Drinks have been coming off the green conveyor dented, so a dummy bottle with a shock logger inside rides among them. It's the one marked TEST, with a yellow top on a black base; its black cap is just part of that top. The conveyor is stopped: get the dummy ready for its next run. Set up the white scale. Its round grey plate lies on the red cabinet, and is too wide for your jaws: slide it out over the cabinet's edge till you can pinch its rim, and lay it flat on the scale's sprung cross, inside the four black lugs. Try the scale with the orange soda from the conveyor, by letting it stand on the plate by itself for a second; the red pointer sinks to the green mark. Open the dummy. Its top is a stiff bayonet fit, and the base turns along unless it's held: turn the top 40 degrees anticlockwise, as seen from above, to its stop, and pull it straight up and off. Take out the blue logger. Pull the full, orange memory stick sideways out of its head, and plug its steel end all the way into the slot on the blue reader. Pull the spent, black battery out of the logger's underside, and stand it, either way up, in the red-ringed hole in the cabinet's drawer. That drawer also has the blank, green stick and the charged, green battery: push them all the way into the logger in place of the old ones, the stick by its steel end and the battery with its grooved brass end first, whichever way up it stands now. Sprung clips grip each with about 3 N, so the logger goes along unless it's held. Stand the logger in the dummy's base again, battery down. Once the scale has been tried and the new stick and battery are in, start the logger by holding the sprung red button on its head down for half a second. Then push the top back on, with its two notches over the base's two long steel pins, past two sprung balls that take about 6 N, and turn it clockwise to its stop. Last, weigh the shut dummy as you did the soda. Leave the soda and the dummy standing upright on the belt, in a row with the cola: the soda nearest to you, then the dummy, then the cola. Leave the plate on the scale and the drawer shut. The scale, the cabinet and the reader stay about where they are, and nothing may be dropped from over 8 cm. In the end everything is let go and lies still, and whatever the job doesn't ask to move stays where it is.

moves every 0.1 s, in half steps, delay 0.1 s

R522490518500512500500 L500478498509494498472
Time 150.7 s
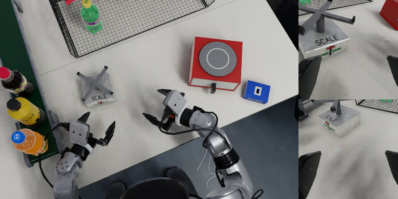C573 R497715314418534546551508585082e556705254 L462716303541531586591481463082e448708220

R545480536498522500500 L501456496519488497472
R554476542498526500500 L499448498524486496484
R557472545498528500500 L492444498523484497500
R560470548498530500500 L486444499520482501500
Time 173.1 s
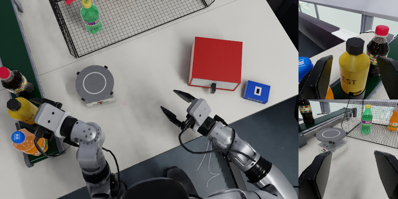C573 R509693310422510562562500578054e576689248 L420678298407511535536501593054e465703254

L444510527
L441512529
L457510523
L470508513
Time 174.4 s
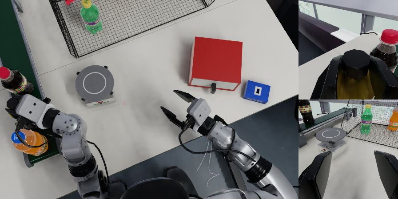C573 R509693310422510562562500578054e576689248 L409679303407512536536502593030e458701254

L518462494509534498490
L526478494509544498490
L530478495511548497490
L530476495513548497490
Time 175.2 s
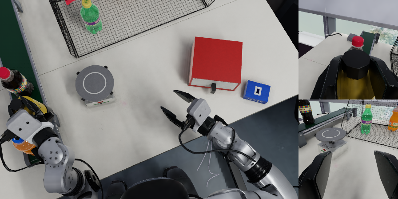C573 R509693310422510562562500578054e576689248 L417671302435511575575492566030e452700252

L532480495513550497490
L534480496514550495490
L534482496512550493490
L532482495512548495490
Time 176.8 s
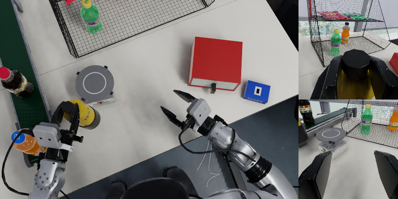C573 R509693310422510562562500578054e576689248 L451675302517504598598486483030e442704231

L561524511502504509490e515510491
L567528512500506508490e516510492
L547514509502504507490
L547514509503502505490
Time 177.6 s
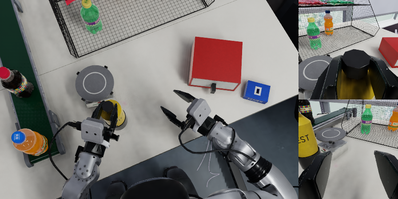C573 R509693310422510562562500578054e576689248 L473686305526510596597496475030e448708231

L549518512503502505490e506502508
L553522511501504504490
L543514509501502504490
L529506509
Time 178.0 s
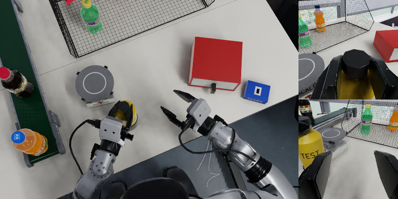C573 R509693310422510562562500579054e576689248 L482691307528513595596500471030e450708232

L513508505
L501512504504496499490
L495506503507496498490
L493502504507498498490
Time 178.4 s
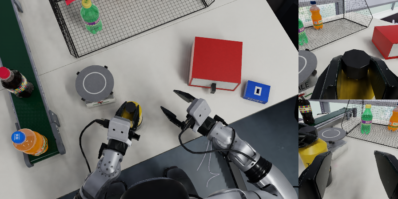C573 R509693310422510562562500579054e576689248 L485695307528515595596501471030e451709232

L493500502507498498490
L493498502505496497490
L495498503505496497490
L493502502505496497490e491498494
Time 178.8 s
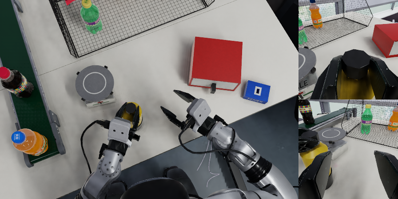C573 R509693310422510562562500579054e576689248 L485697307528514595596501471030e450709230

L493504502e490496491
L496504501
L496504501500498498523
L494504501500498498523
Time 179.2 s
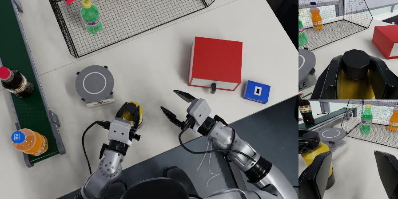C573 R509693310422510562562500579054e576689248 L486698308528511595596501471031e449708229

L494504501498498500519
L494502501
L492502500
L492500500
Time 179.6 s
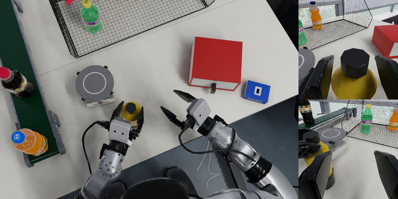C573 R509693310422510562562500579054e576689248 L486698308528512595596501471051e449708229

L494500501
hold
hold
hold
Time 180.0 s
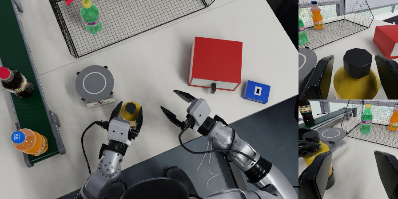C573 R509693310422510562562500579054e576689248 L485698308528512595596501472051e449708228

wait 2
L493498471500500498530
L483498442500502498530
L485494445502502499518
L485506461501512488500
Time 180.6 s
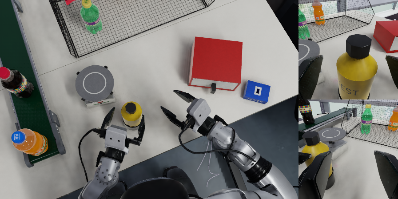C573 R509693310422510562562500579054e576689248 L483700302527514595596500473080e447707222

L483530469495520478500
L478558474491524477500
L480560481495526478500
L487564493500524492500
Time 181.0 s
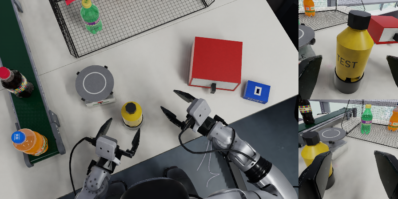C573 R509693310422510562562500579054e576689248 L480707296540515590592488462081e444704213

L490564500501520504500
L496558501502516511500
L501550502503512513500
L503540503503510513500
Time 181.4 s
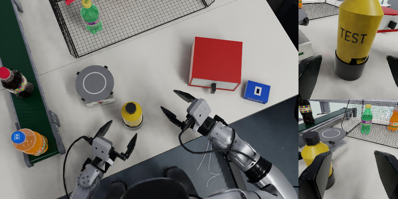C573 R509693310422510562562500579054e576689248 L479717295550515585587488451081e444704212

L503534503503508513500
L504528501503508511500
L504524501502506509500
L504520501502506509500
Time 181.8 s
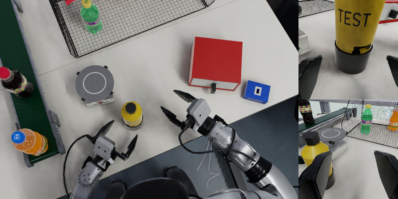C573 R509693310422510562562500579054e576689248 L479722296553517583585494447081e444705214

L502520500502504509500
L502520500502504507500
L501518502502504507500
L502510500501504504500
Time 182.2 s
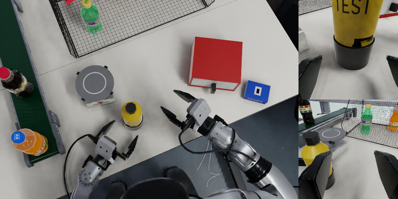C573 R509693310422510562562500579054e576689248 L479726297554518582584498445081e445705215

L502504499
hold
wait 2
R475502486 L507502512
R447504473 L517504525
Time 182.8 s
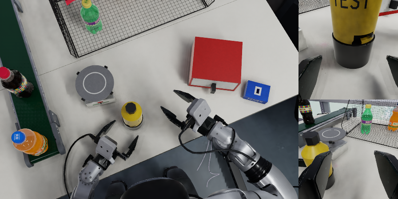C573 R508693310422510561562501579054e575690248 L480726297555518581583499444081e445706217

R431506462 L519508531
R453508472 L512512517
R461510474 L509510515
R463508476 L510508517
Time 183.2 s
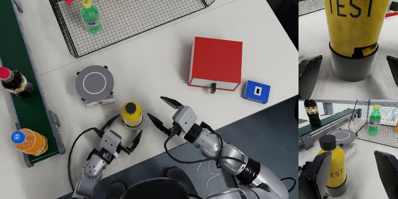C573 R500694305422510561562501579054e572694250 L483726301556518581582500443081e446707221

R459506475 L512506519
R466506477 L509506515
R472504481 L505506512
R477502484 L506504510
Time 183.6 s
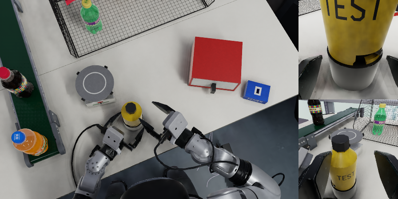C573 R494695302422510561562501579054e569697251 L485727304556518581582500443081e448708223

R479502487 L506504510
R481502487e493502513 L506504508
R484500490e497498514 L504504507
R490500491 L506504510
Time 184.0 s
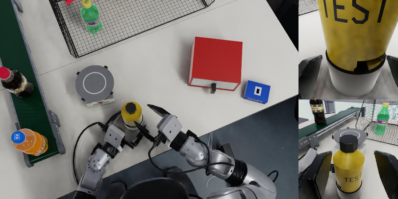C573 R491695300422511562562500578054e567698252 L485727305556518581583500443081e448708225

R493500494 L507504512
R495498495 L506504510500500500460
R497498497 L503502505500500500460
R497498497 L501500502502500500460
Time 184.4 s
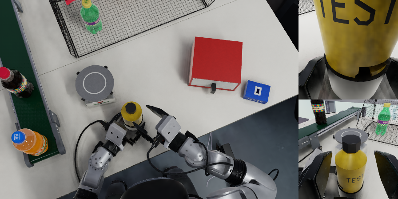C573 R490695300422511562562500579054e567698253 L486728306556519581583500444064e449708226

R497498497 L501498502502500500460
R497498497 L501498502500500500460
L501498502500500500460
hold
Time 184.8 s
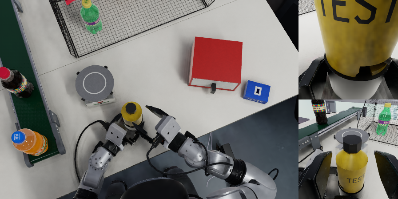C573 R490695300422511561562500579054e567698253 L486728307556519581582500443062e449708226

hold
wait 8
R498504501500512500500
R493508502500522500500
R488510507500526498500
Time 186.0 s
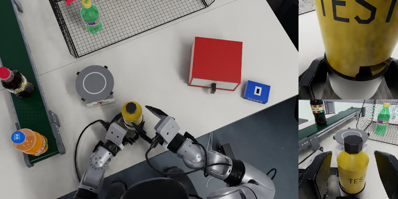C573 R489695300424510564564502576054e565699254 L486728307556519581583500443062e449708226

R485514513501526496500
R472514528501516496500
R463518542501508496500
R472516538
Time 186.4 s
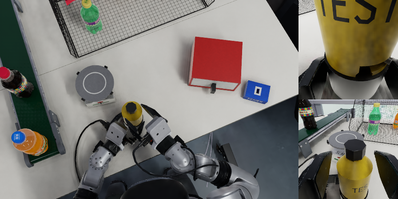C573 R485696303432510573573502568054e557704255 L486728307555519581583500444062e449708226

R483516527
R495508511500502498460
R499504506500500498460
R500500502502500499460
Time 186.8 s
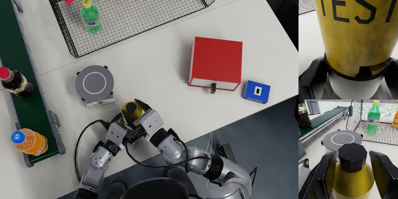C573 R482698307434511574574501567035e554705258 L486728307555519581583500444062e449708226

R500500502500500500470
R500498502500500500470
R500500502500500500470
R500500500500486500490
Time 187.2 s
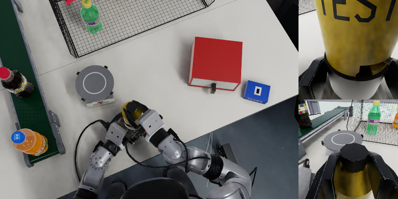C573 R482698307433511574574501567030e554704259 L486728307555519581583500444062e449708226

R499500498500470500490
R497498497500460500490
R497498497500458502490
R499498498500458502490
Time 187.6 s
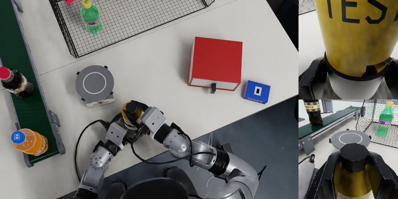C573 R481698306422511561561499579030e558701260 L486728307555519581583500444062e449708226

R499498496497456503490
R499498496498456501490
R501498496498456501490
R501498496498456501490
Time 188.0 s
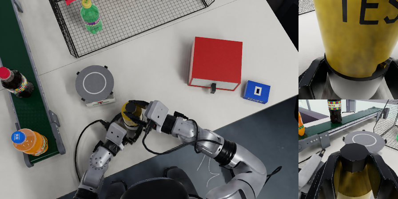C573 R481698306408511538538499592030e562697264 L486728307555519581583500444062e449708226

R501498496497458503490
R503498497498458501490
R503498497498458501490
R504498499496472501490
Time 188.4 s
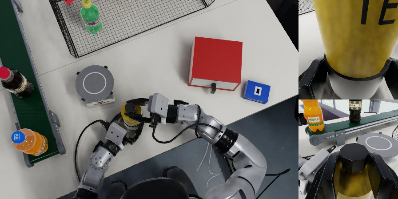C573 R480698304401511512512499599030e561694268 L486728307555519581583500444062e449708226

R504498501495488503490
R504478501498502501490
R503458503498506501490
R503424503500508502490
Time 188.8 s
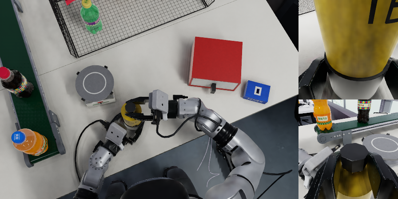C573 R480698304401512505505501600030e560692271 L487728307556518581582500443062e449708226

R501394502501504506490 L496504501
R500378502502502507490 L494512499
R501388502 L499504498
R503424503
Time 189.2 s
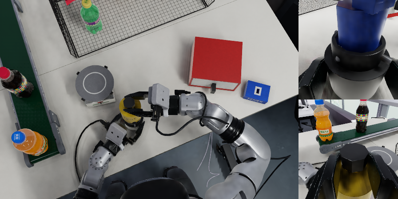C573 R480683304401512506506500600030e562686274 L486728307556519581582500443062e449708226

R503460503
R505484505
R504484507501504504490
R504484507501504504490
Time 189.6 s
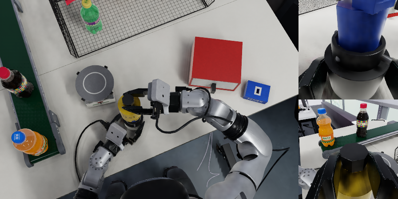C573 R480678304401512506506502600030e562683276 L486728307556519581583500444062e449709226

R504484507501504504490
R503490505
R501494502
R502496500
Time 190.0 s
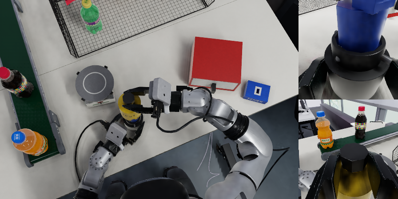C573 R481676304401511508508502600030e562683276 L486728307555519581583500444062e449709226

hold
hold
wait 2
R503492530501504504490 L500500502500488500490
R509482558502506509490 L498500501500478500490
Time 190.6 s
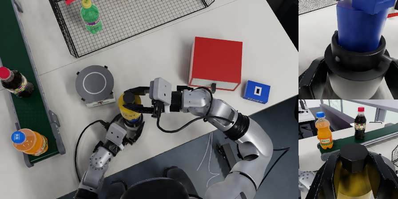C573 R481675305401510508508502600030e562683277 L486728307555519582583500444062e450709226

R511478575503508511490 L498500501500474500490
R511494581503510511490 L500500502500470500490
R511510583504512509490 L500500502500464502490
R506514559503510505490 L501500502500474502490
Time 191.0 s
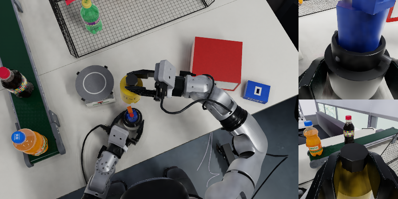C573 R482673317401503513513502599030e559683279 L485728307540518590591500460062e453710223

R504536544503510497490 L502500500500478502490
R500556533501508494490 L501500502500474500490
R497560530501508494490 L502500500500474500490
R499568529500510492490 L504500499500474502490
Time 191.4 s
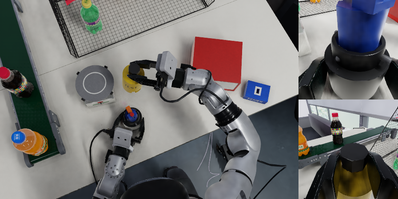C573 R483679325402502520520502598030e555685280 L484728307524518595597500476062e458711221

R497572528500508492490 L504500499500474502490
R496574526500508490490 L506500499500476500490
R496576526500508490490 L506500499500486500521
R498578526500508490490 L509500498500496502520
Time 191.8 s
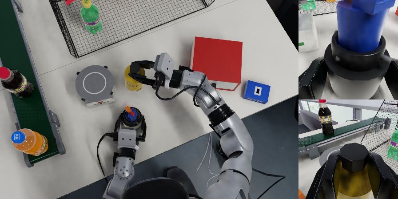C573 R484691331404506527527503596030e552689279 L484728308508518598600501492063e463712220

R498576526500508490490 L511500498500500502518
R497560514502504492490 L511504497
R495540503503500495490 L511506497
R493526496505496497490 L511506497
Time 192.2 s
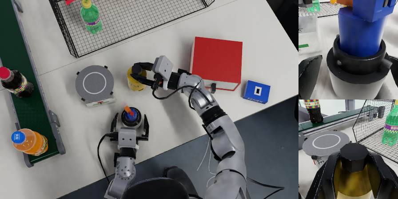C573 R484703335406510532533503594030e547691279 L483727308506517598600501494081e464712220

R491524494503496497490 L507506498
R491522494503494497490 L501480480498510500500
R490516491503494497490 L497456462498516500500
R490512491501494496490 L497458468500514498500
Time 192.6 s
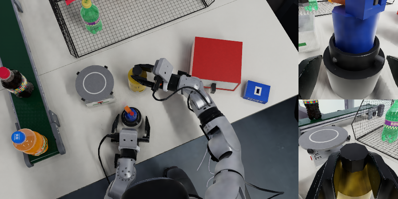C573 R484707335406510533533502594030e545692279 L484726306508519598600502491081e463712219

R489506493502494499490 L499452469501514496500
R490510491 L495446462500516498500
R489506493 L491458469500512498500
R489500493503496497521 L480456470503508495473
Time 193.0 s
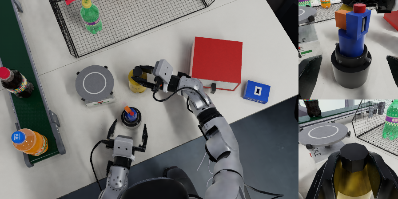C573 R485709335406510532533503594030e544693279 L483718299518518597598502482081e457710212

R487500493503496497521 L465456467505506495473
R488500491503494497518 L460452463505506495484
R491504494501496496500 L455450466510504494500
R491504494 L447450464510502492500
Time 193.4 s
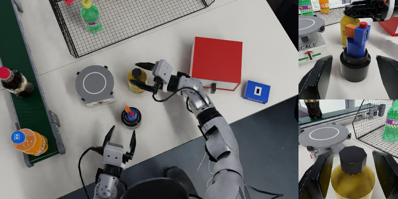C573 R484708335406509532532502595049e544693279 L478711293522516596597501477054e452706206

R491502494 L437446462514502493500
R493502494 L454456476512500495500
R495500497 L454456478512500495500
L449454471512500495500
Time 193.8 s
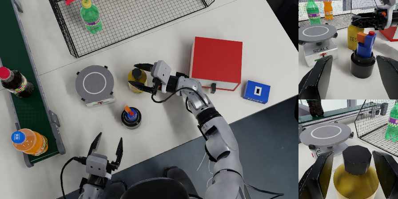C573 R483709334405510530531501595049e544693279 L470705287524511596597498476054e448699198

L437450462514500493500
L452456476514500495500
R516496496 L450456475513500497500
R529490491 L444458470511500497500
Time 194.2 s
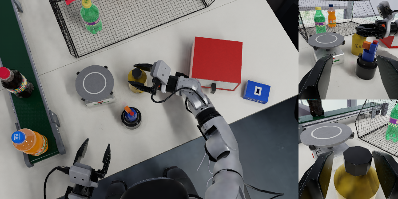C573 R483709334405510530530501595049e545693279 L463698282526504597597496474054e446693192

R536484486 L433454461511500497500
R526482494 L448460475511500498500
R526480494 L446460476509498498500
R533480492 L439460473509498498500
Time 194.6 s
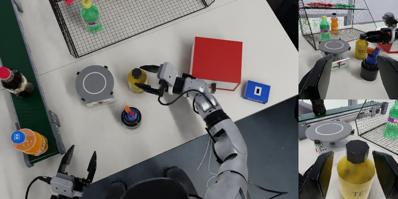C573 R488707332405512529530500596049e550693277 L455692277527498596596495473054e446686187

R544478490 L426454465509496496500
R528482495 L418454472508492500500
R513486499 L413456479504488501500
R505492503 L417464484501488502500
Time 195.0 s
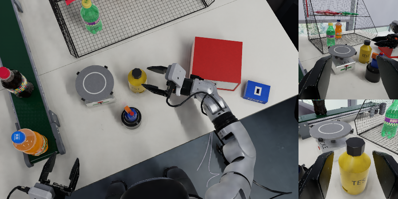C573 R493705331405512530530500595049e555692275 L445686272526494596596493474054e446681185

R506494501 L413470493497482505500
R507496504 L411478501492478508500
R505494503 L413480503490478508500
R507498504 L434484500494482507500
